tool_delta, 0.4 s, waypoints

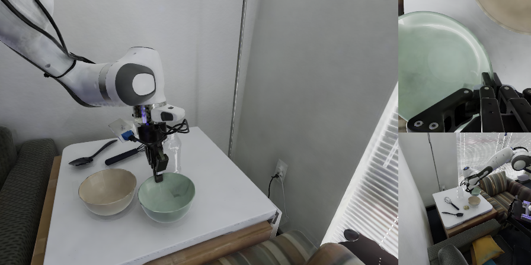R -96 413 510, 10 98 -19, -49 22 84, 5. Camera 498, 2 46 89, 100 -5 0

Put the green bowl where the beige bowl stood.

R509495513502502505495
